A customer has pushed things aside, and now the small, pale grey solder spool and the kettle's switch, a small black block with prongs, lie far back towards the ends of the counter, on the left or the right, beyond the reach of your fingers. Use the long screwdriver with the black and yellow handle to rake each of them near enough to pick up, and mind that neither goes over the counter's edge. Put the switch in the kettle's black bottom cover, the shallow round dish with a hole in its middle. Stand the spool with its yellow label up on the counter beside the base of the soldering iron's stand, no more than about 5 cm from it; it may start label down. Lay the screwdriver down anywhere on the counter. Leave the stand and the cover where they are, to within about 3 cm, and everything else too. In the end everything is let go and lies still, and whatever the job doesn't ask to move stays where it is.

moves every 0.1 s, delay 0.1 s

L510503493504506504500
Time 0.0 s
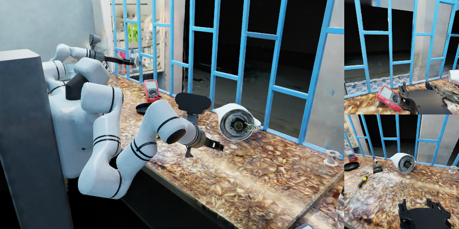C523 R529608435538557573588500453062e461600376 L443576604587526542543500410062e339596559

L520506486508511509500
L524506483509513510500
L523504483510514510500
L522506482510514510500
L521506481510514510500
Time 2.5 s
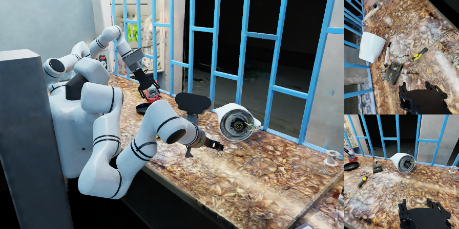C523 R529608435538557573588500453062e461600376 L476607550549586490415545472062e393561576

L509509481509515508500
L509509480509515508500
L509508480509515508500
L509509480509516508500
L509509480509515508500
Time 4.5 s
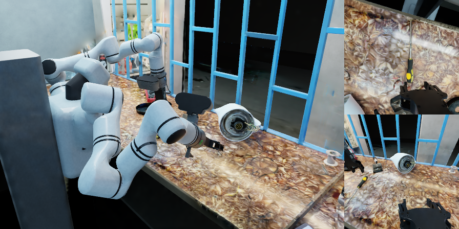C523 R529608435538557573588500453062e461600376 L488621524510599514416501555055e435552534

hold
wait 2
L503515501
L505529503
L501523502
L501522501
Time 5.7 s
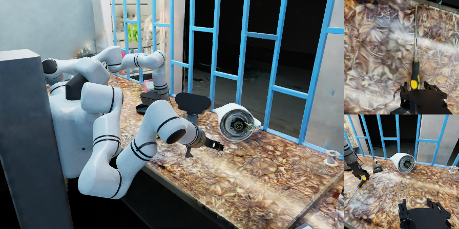C523 R529608435538557573588500453062e461600376 L491639525510598515417500556054e436561535

L500505500500499500460
L500502500500499500460
L499501500500500500460
L499500500500500500473
L500500500500500500473
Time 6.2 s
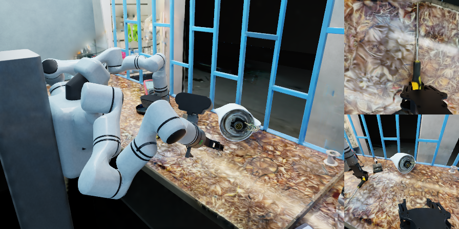C523 R529608435538557573588500453062e461600376 L491641525510598515417500555028e436562535

L500500500500500501473
L499479500
L499458500
L502468500
L502488501
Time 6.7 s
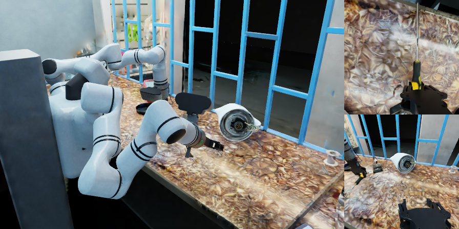C523 R529608435538557573588500453062e461600376 L490632525509598515417499555028e436558534

hold
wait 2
L490499509500508500490
L481499519500516500490
L476500527499519500490
L476500528499518500490
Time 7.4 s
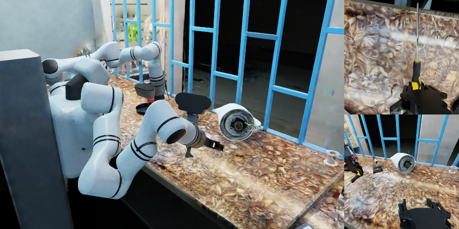C523 R529608435538557573588500453062e461600376 L486630529511598513427499568028e432558543

L475500528500518500490
L476499527500518499490
L476499527500517500490
L476500527500517500490
L476500526499517500490
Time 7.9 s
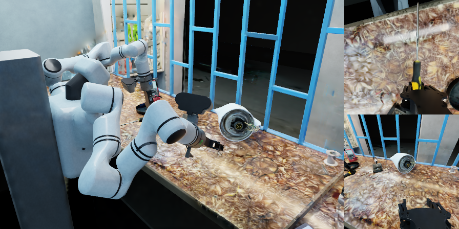C523 R529608435538557573588500453062e461600376 L474630542515598508455499589028e419561562

L475500526499518500490
L476500527500517499490
L476500527500517499490
L476500526500517500490
L476500526500517500490
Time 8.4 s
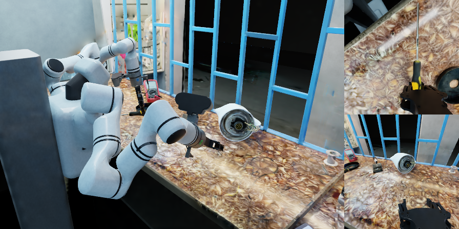C523 R529608435538557573588500453062e461600376 L463630553517598503487500599028e404563573

L476500526499517500490
L475501526499516500490
L475501526500516500490
L475500526500516500490
L475500526499516500490
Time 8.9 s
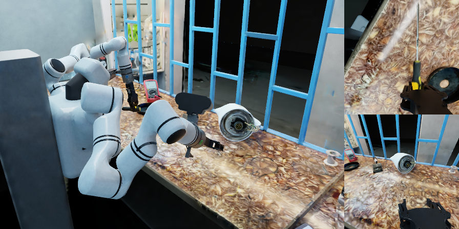C523 R529608435538557573588500453062e461600376 L449630567517598496526499597028e387565578

L474500526499516501490
L474501526500516501490
L475500525500517500490
L475500525499517500490
L475500525499516500490
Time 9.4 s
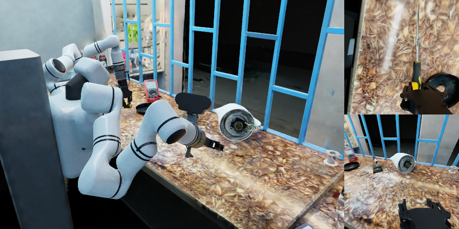C523 R529608435538557573588500453062e461600376 L437630580515598490558499581028e377565579

L475500524500516500490
L475500524500516501490
L476500525500516501490
L476500525500517500490
L477502523499516500490
